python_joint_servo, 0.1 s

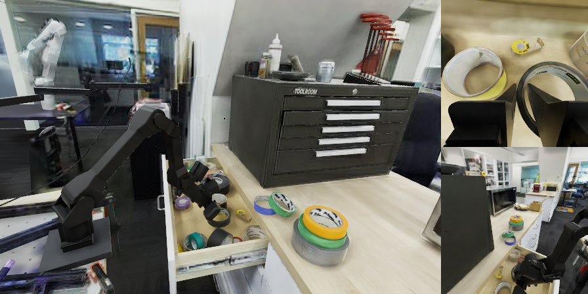R joints 22 142 60 33 19 20, 457 127 -100, 69 -6 -72, -9 -100 0, 13. Camera 96 -539 459, 45 82 -35, 88 -46 5
arm.servo_j([0.386, 2.475, 1.041, 0.575, 0.327, 0.351])
arm.gripper.move(0.013)

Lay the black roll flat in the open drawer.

arm.servo_j([0.389, 2.478, 1.075, 0.491, 0.352, 0.416])
arm.gripper.move(0.000)
